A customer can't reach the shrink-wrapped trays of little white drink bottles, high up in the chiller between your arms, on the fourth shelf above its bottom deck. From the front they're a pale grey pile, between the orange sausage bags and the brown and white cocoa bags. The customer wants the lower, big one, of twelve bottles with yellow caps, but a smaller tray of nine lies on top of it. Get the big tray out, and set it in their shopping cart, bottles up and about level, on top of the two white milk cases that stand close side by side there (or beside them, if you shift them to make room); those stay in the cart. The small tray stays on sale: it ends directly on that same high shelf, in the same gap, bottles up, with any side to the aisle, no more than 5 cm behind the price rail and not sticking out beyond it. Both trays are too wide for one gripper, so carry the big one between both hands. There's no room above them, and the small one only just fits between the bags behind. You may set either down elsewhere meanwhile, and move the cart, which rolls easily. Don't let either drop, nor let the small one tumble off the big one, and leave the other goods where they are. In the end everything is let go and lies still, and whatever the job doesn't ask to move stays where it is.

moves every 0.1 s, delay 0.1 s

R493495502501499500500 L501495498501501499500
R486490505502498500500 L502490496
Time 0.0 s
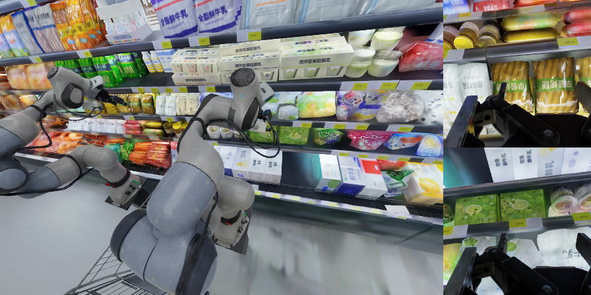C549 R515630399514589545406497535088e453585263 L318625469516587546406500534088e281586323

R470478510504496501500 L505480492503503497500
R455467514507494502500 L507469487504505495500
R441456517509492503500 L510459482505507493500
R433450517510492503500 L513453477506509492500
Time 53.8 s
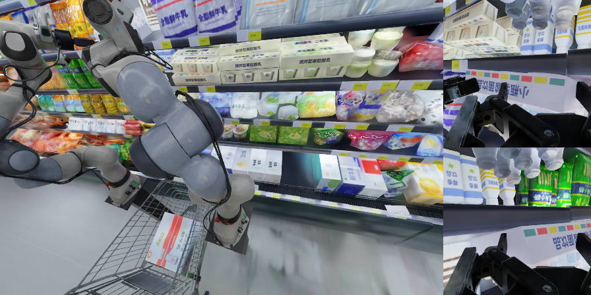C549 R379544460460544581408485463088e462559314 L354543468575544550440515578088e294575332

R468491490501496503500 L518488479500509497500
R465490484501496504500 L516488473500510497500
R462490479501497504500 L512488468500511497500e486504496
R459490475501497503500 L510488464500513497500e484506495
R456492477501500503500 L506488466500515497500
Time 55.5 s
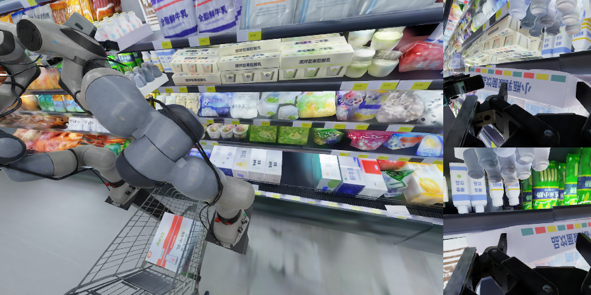C549 R364543449489541591401488494088e451561313 L342542462587542524467516593088e281571341

R478494503497497507500 L520492492500514499500
R486494506497495506500 L518493497500509499500
R494494509498494505500 L515495502500505499500
R501496510497496504500 L508496507501503500500
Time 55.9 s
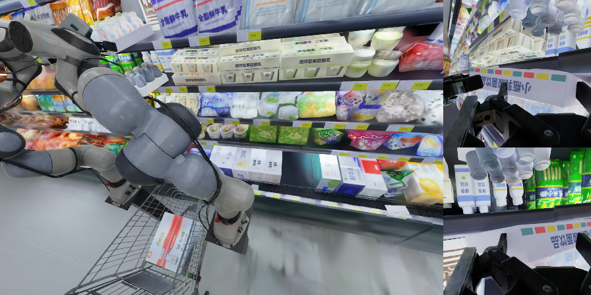C549 R364543449493541591401487498088e449562315 L342542464588542520471516594088e280570345

R507496509497498503500 L501498514501501500500
R509495501497498503500 L492497515
R508495491497497503500 L484495516
R508497477497491500500 L477495509499498498500
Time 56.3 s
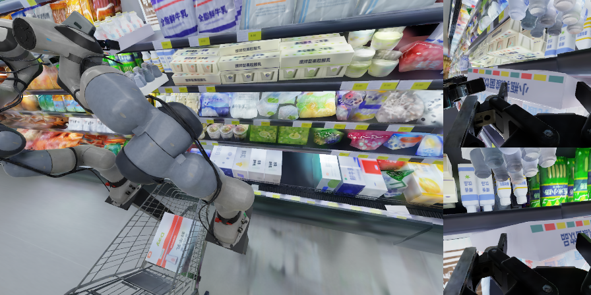C549 R367542450494542591401486500088e450561314 L342542465588543520471516594088e280569346

R510497467498486498500 L472496501496496496500
R515498459500482496500 L470499493493494495500e498506489
R519499454501480495500 L468501486491493494500e499510482
R521503456501479494500 L470500479490492492500
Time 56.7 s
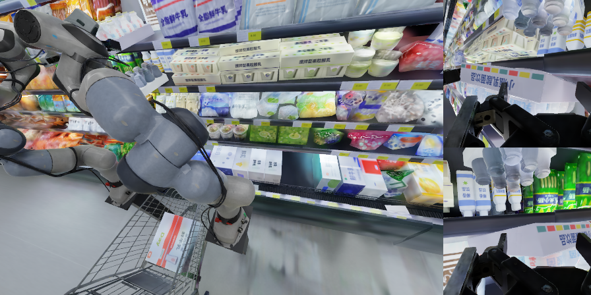C549 R369543443484546587401488488088e455561307 L335542468589541523467521592088e280569346

R521506460501478494500 L472501475489491492500
R519512474501477494500 L480497473489491492500
R517517487500476494500 L488492474489490491500
R515521499500475493500 L495487476489490491500
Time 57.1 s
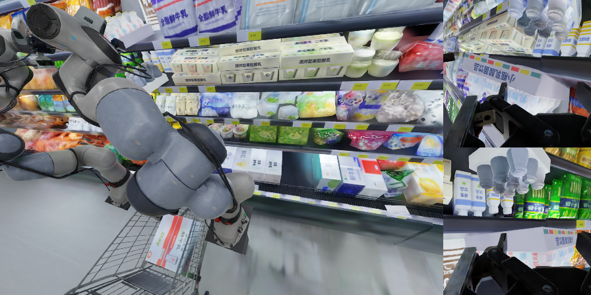C549 R376544432470547583405494469088e465562296 L328541464589537527460533585088e280572341

R513523506500474493500 L501483478489490490500
R511522508500473494500 L505480480489490490500
R507520507500475494500 L506480483490490490500
R501514504500480496500 L505484487492492492500
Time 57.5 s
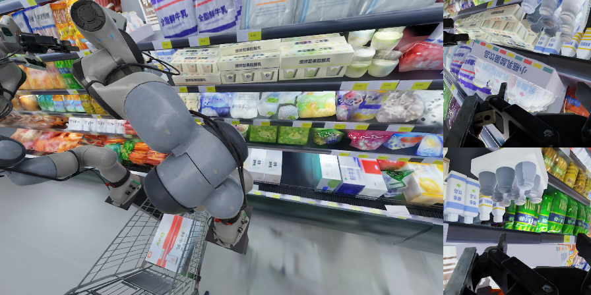C549 R384550434456552574414501449088e475562296 L327536458588535532454546576088e282575336

R497511503500482497500 L504487488494493492500
R494509502500484497500 L503488490495494493500
R493508502500485497500 L503489491496495493500
R493508502500486497500 L503490491496495494500
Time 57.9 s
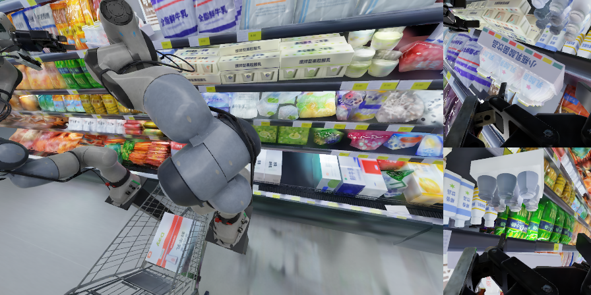C549 R388554435448554567422503437088e481561299 L328533456587533535452554569088e284576333

R492506502500488498500 L503491492497496494500
R491506502500488498500 L503491492497496494500
R491506503500488498500 L503491492497496494500
R491506503500488498500 L503491492497496495500
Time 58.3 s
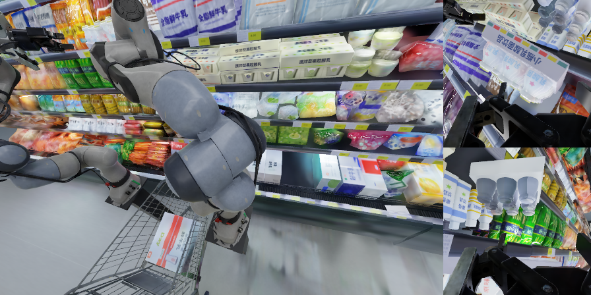C549 R390556435444556562428505431088e484561300 L328531455587532537451558564088e286576332

R490503503501491499500 L503493493499497495500
R487501502501493499500 L503494494500498496500
R485500501501494500500 L502496495501499497500
R484500501501495500500 L502497496501500497500
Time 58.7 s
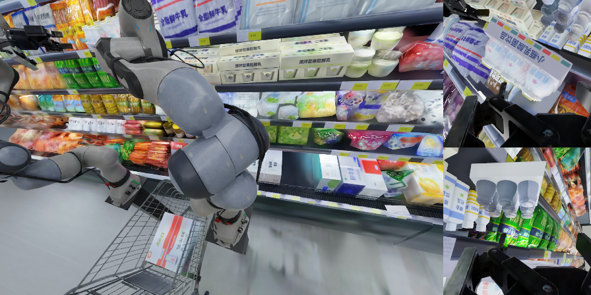C549 R392557436442556559431506428088e486561301 L328529454586532539450560562088e287577331

R485500501501495500500 L502497496501500497500
R486500502501495500500 L502497496501500497500
R487499503500496500500 L502499496
R491498504 L501500497
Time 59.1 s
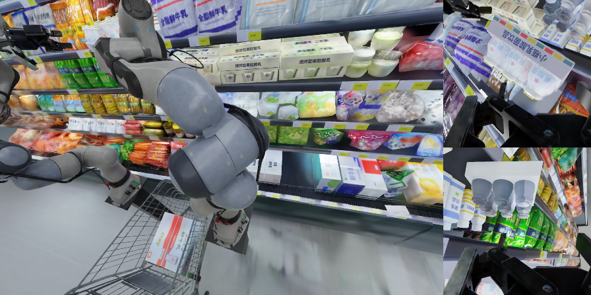C549 R390558435441556557434506426088e486561302 L328529453587530539451561562088e287577331

R494496505 L501501498
R497495504
R499496503
R501498501
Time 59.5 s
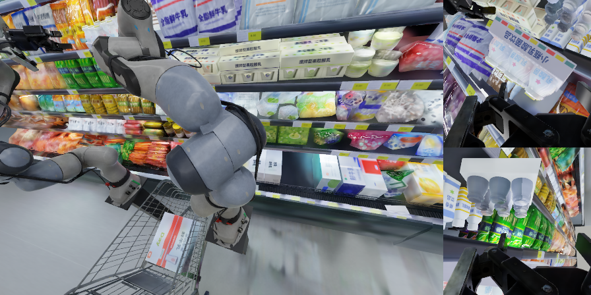C549 R388558436440556557435506424088e485561304 L329529452587529540451562562088e289578329

hold
R501500498
R501501498
R501501498
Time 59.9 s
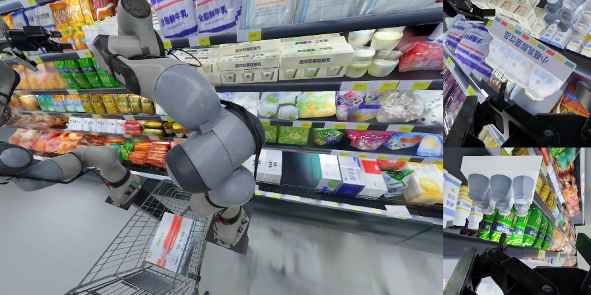C549 R388557437440556557435506425088e484561304 L329529453587529540451561562088e289578329

R501501498
R501501498
R501501498
R501500498
R501500498
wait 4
R502499502500500500460 L504495507499500500490
R502497506501499500460 L508491513499500500490
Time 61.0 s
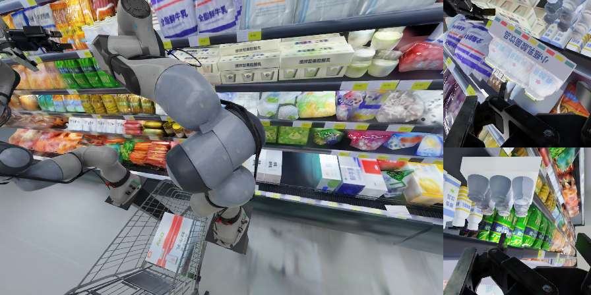C549 R387557437440556556435506424088e484561304 L329529453587529540451561562088e289578330

R503495513501499501460 L515485525499499500490
R503493520501498501460 L521480534
R501494521500498500460 L520480534498498500500
R498494525500498500460 L522482538498498501500
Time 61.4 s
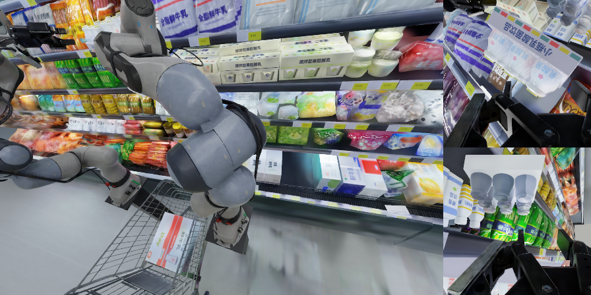C549 R390556438439556556435506424042e485561305 L332526457587528540452561563078e288576332

R494494528500498500464 L523484541497498501500
R492495526501499500480 L521486536497498500500
R492495527501499499492 L523490538
R492496527 L524493540
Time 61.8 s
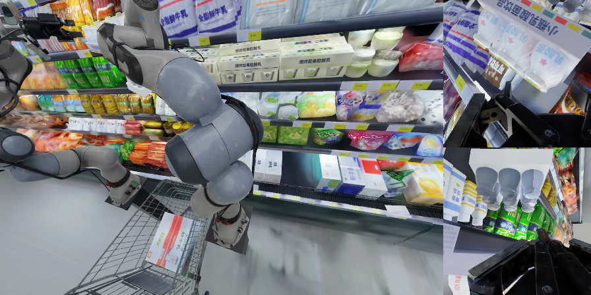C549 R390554443438555555436505423001e483560309 L339523467587528541451561562078e290570340

R492496524 L520495534
R493496525 L522496536
R493495526 L523496538
R493496523 L520496533
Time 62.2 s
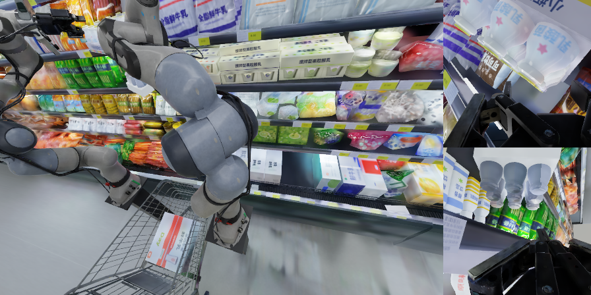C549 R390553448438555555437506423000e481559313 L346524477587528541451563560078e291567347

R491496526 L523497535
R489496529499500499500 L525497537
R486497530499500498500 L524497530
R484497531498500497500 L522497522
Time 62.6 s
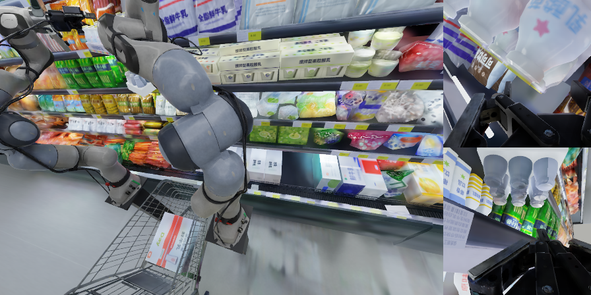C549 R389552452438556555437506423000e478559317 L353525486586529541451563560078e293564353

R483498528 L514497511500501500500
R484499525 L507495502499500498500
R485500522 L504494497
R486500518 L505495496
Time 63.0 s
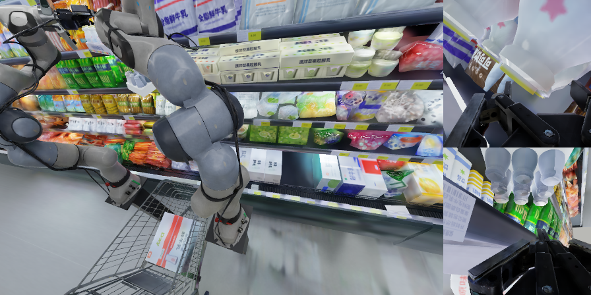C549 R385552458439558554438506422000e474558323 L358525489587528540451564560078e294562356

R488499515 L508497493499501499500
R490497513501501501500 L509499490498502499500
R491498512502501502500 L509499488498502500500
R491498511503502504500 L510499486499502501500
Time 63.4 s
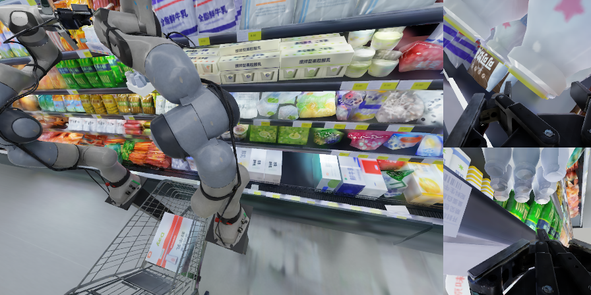C549 R383552460439558554438507422000e472558325 L360525488587528540452564560078e294562356

R490497507503502504500 L510499481
R488497503504502505500 L510498475500503502500e494505488
R486495494504501505500 L508497467500503502500e492508481
R485493486504501504500 L505496459
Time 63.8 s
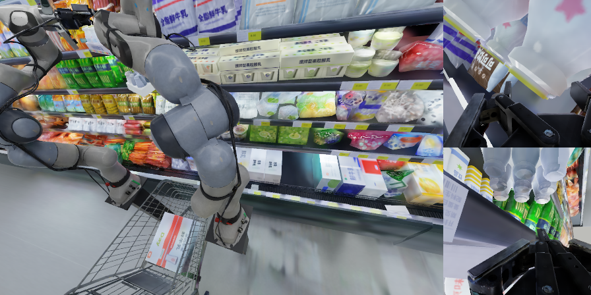C549 R382552460438557554438506422000e472558325 L360525488587528540452564560078e294563356

R487491485504501504500 L504497460
R489489482504502504500 L502497458
R491488484504503504500 L501498459
R492487486503503504500 L501499460498502500500
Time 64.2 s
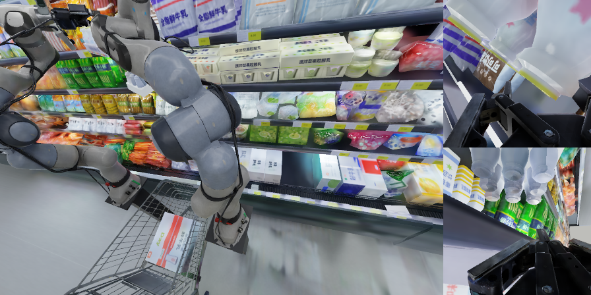C549 R379553455437557553439506421000e473558323 L360524483587528540452562562078e293564353

R493487489504504504500 L501500463497502500500
R495487492504504503500 L501501465497502500500
R495487494504504503500 L502502467497502500500
R495486495504504503500 L502502468497502500500
